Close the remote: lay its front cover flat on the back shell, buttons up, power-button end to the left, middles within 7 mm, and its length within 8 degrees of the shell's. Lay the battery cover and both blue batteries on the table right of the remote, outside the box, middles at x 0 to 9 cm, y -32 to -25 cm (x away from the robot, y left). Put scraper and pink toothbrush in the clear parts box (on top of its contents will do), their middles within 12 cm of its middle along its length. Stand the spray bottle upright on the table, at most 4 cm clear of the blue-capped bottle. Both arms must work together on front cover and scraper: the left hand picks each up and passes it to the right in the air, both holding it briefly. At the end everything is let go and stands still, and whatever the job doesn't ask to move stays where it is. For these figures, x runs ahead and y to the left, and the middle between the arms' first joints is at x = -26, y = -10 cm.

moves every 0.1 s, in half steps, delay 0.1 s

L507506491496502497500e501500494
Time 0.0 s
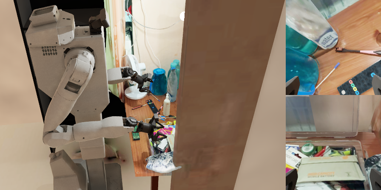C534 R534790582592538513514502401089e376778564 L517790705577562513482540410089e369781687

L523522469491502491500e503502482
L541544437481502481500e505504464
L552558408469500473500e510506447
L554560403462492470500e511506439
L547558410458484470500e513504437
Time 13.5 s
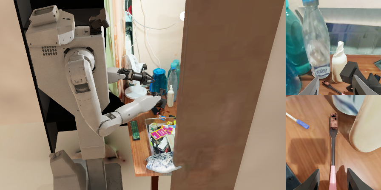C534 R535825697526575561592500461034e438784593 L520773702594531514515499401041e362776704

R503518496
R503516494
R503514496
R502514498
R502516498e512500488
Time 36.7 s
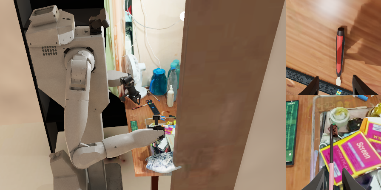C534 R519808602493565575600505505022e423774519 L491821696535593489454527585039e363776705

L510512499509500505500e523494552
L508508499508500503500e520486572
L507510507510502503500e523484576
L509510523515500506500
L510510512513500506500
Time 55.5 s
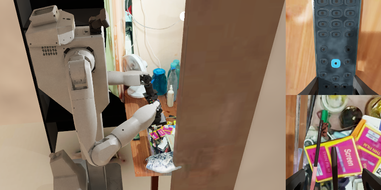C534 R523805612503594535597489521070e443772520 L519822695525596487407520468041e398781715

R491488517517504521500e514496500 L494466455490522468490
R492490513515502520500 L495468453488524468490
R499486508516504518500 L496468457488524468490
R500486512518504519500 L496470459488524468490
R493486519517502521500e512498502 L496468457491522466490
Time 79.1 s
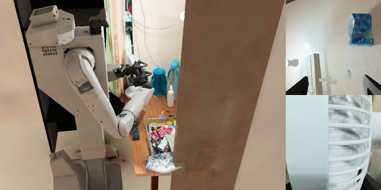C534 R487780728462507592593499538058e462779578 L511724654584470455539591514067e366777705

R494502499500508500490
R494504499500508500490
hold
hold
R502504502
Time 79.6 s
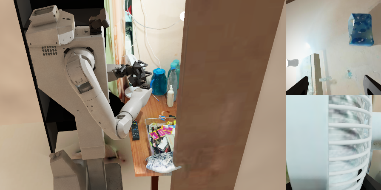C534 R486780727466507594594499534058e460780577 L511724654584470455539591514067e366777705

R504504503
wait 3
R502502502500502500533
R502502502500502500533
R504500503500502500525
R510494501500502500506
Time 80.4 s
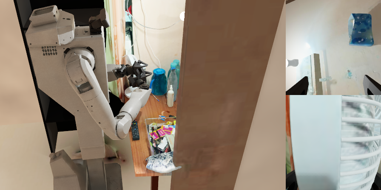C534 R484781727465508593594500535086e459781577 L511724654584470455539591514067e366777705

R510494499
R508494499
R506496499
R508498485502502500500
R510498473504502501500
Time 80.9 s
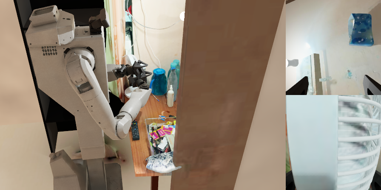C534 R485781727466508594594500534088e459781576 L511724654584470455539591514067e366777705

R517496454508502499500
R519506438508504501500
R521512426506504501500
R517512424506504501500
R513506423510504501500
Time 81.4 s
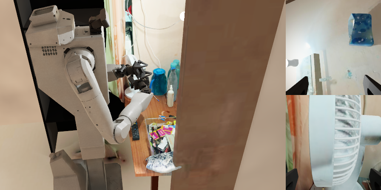C534 R489778718468502595595497532088e458781569 L511724654584470455539591514067e366777705

R513506423510504501500
R509512423508504501500
R509510421508504501500
R509508421508504501500e464500444
R509510421508504501500e463500446
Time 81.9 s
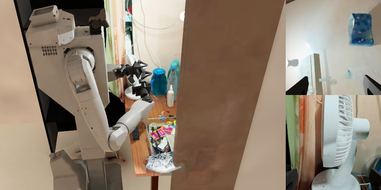C534 R493778698472491596596494528088e452781553 L511724654584470455539591514067e366777705

R507510424508506501500
R505510424506506501500
R507508422504508503500 L504516503501498506500
R511506423504508503500 L507530505502496512500
R509506423504508501500 L511546506503494521500
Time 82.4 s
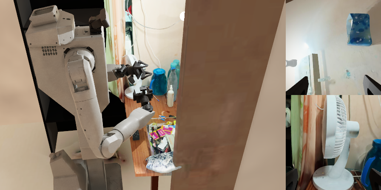C534 R497778680478484596597493521088e444780540 L512725654585473455537592515067e366777704

R509508424502508500500 L513556508504492527500
R507506422502508502500 L515564510504492531500
R509506423500508502500e464482444 L517568510503492533500
R509508423498510502500e464480444 L519572511505492533500
R505506426497510504500 L519570511505492533500
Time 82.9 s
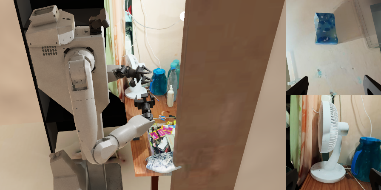C534 R501778661486482597599493513088e438776526 L516741656592498461511597521067e366777702

R503506424495510503500 L517568509503494533500
R507508424494510501500 L519564507503494533500
R511504423492510501500 L519566507503494533500e528516474
R509504423492510501500 L521564509504494531500e532518472
R507504424492510501500 L521564509503494533500
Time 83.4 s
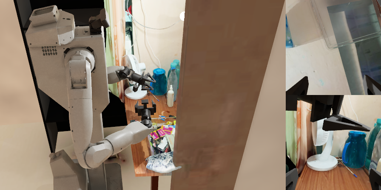C534 R504778644496485599600494504088e432769512 L520759659590529467479595525067e371780699

R507506424490512501500 L521566509503496533500
R505506424488512502500 L523562509504496531500
R505504424486512502500e472450441 L523566509503496533500
R505506424484512500500e472448443 L523564507503496533500
R505506426484512502500 L523564507503496533500
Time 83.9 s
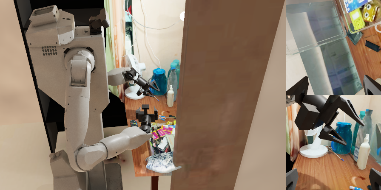C534 R508777625508494599599493492088e427757498 L524777662578557472450582527067e381784695

R502508428484512502500 L523564509503498533500
R503508426482512501500 L523564509503498533500
R505504424480512499500 L525564510504498531500
R503506426478512499500 L525564508504498531500
R503508426476512501500 L523566507505498533500e563506481
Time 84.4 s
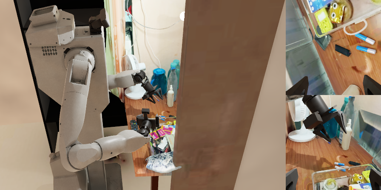C534 R512777609519506598598491481088e423743485 L528793664559577476429564528067e394786693

R500508427474512500500 L523566509505500533500e567504481
R500508431476512501500 L523564507503500533500
R494508457484506502500e500438472 L518536505501500518500
R491510462486504502500e501446478 L517536507503500519500
R494508471490506501500 L508524501502500514500
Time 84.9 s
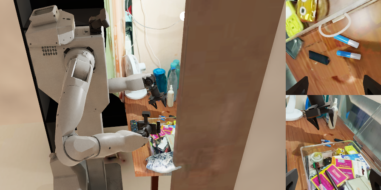C534 R516777591532524592594484471088e424720473 L532809667535591480413540530067e410787690

R492512454482510501500 L512538504503500519500
R501508437474514498500 L516542504503502523500e550494515
R505502422466518497500e464434481 L515546506503502523500e554492520
R504508406458520496500e406484496 L516534512504500517500
R506510390452526495500e363524515 L510516518505498509500
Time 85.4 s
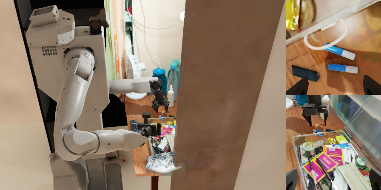C534 R517776583538532587592478467088e424711470 L535819666518596480408523532067e419786691

R507510380450530495500e341544526 L503508508
R505510383454530495500e346554532 Le504496527
R502510391460528496500e359554536 L499502504e505494533
R499508407466524497500e383552540 L501500510
R500506427474520498500e407550539 L503500510
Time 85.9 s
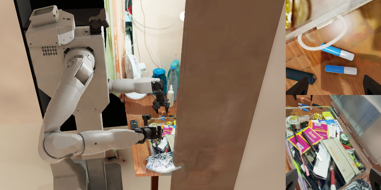C534 R520777568550550571587466463088e406717473 L535821667514597482407520532067e421785694

R501502452484516498500e432548537
R499500478494508499500 L499502494e506494531
R501496490496504499500 Le507492537
R502498488492502499500e473542531 L500500512
R502498488492502497500e466558542 L503498510
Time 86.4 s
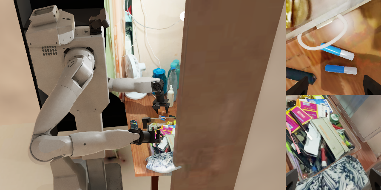C534 R520778559556557560583461460088e393725479 L535821667514597482407520532067e422785698

R506494485496506497500e463560545 L499502494
R504498486498506498500 L497502492e506492527
R503498494 Le506492529
Re497512510 L503498510
Re497512510 L503498508
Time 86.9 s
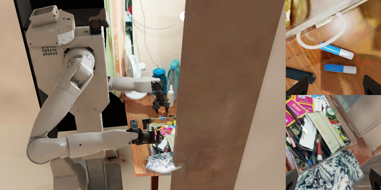C534 R520778556558558556581458460088e388734485 L535821667514597482407520532067e423784701

L499500494
L497502493
L499502496
hold
hold
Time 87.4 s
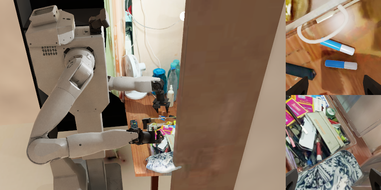C534 R521778556559558557581458460088e388735486 L535821668515597482407520532067e423784702

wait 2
L498508498499496508494
L497516495500490516494
L499520494499486520500
L502518486497486520500e533494499
L502510488498492512500e526490516
L502508498501496510500
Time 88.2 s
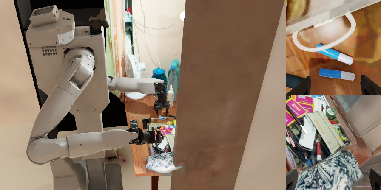C534 R521777556559558557581457460088e388735486 L534825666503598482403507523061e428783700

L501510510500492512500
L500514502500492512500
L501512496499496506500e515490522
L501510490e512490532
L501510504
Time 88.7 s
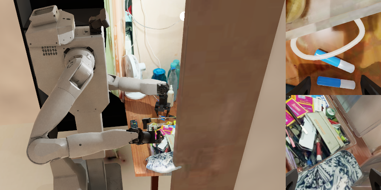C534 R521777556559558557581457460088e388735486 L534828664496598481402500519061e432782703

L505506519
L503506507
L500504500500500500460e505492521
L500502500500500500460e505492521
L501500508502500500460
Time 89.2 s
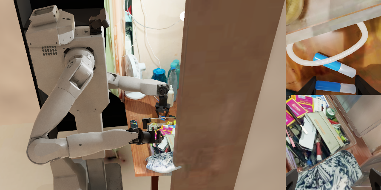C534 R521777556559558557581457460088e388735486 L534830665496598481402500519047e433781706

L503500508502498498460
L500500502500500500460
hold
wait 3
L500484502499500494490
L501470504498500486490
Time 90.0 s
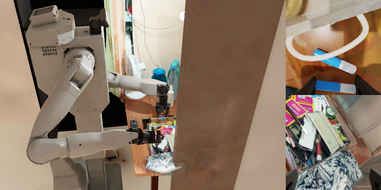C534 R521777556559558557581457460088e388735486 L534829666497598482402500519047e433780709

L498458502494502483490
L492458499494504487490e480490542
L484462482491510493490e492488541
L481464475490514497490
L483468461489516505490
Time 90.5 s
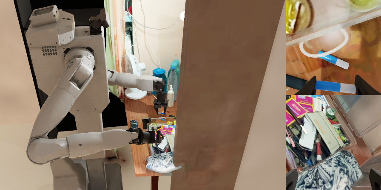C534 R521777556559558557581457460088e388735486 L532820663505597475403511523047e429779714

L476474444486518510490
L475478434486518512490e529490506
L474480432486518512490e534486513
L478478444490514511490
L484474457493510509490
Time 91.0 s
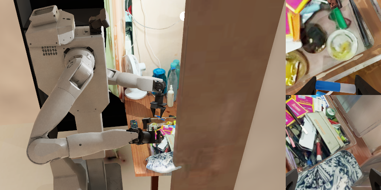C534 R521777556559558557581457460088e388735486 L525814647491593463407506537047e433778714

L476478442492508511490e530488504
L472480427490508511490e533486509
L475480438493508509490
L485478453495502505490
L476482442495500507490e522492499
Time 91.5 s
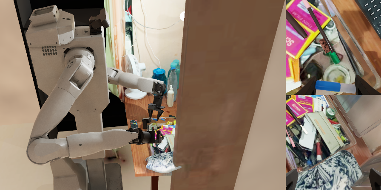C534 R521777556559558557581457460088e388735486 L518810634480589459410500543047e439776714

L468484427493502507490e526490502
L473486435495500505490
L483488447495494503490
L475494438495492503490e507500491
L468498429495492503490e509500491
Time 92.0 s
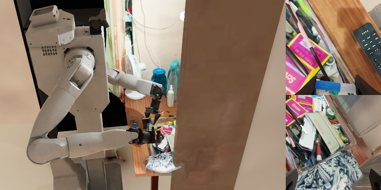C534 R521777556559558557581457460088e388735486 L511807618476585454409496540047e441776711

L463506436497492504490
L478504444498486502490
L473510437498484500490
L461518432496486501490e476516470
L459528433498484502490e466520469
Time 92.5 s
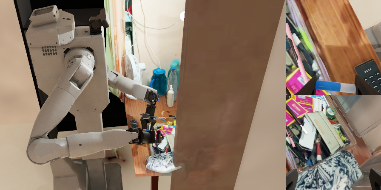C534 R521777556559558557581457460088e388735486 L504809603480584450405496530047e439779706

L466530443500480500490
L472536445499478496490
L465538446498478498490
L473526466500488500490
L476524470498490502490e449516458
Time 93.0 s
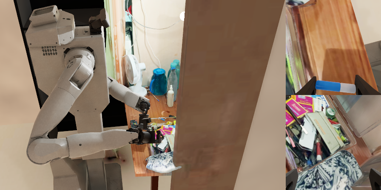C534 R521777556559558557581457460088e388735486 L497817590491584447401498512047e428784697

L488526474500486498490e444516454
L488528472498484498490
L468528467498492502490
L481522479500494500490
L490518486500494500490e464506467
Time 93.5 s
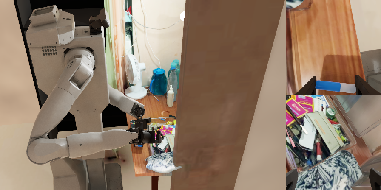C534 R521777556559558557581457460088e388735486 L494823585498584446400499503047e418787690

L497512490500494498490e465506463
L494506487
L484508486
L495512493500498502490
L499512496e481502481
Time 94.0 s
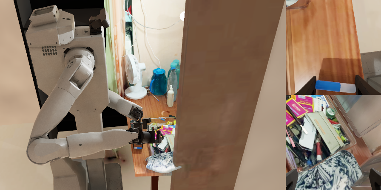C534 R521777556559558557581457460088e388735486 L493827583500585447400500499047e412787684

L499508496e482502481
L493508493
L493504493498502500515
L498502498498502500515
L498500498500500500514
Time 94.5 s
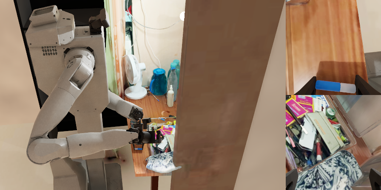C534 R521777556559558557581457460088e388735486 L493828583501585447400500498052e410788682

hold
hold
hold
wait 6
L501486504496500497500
L503474510494500497500
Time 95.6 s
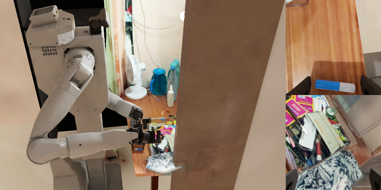C534 R521777556559558557581457460088e388735486 L493828582501584446400500498061e410788682

L503460519494500497500
L510454530495500495500
L513448536e488500510
L511444536498500498500e489500505
L514444532
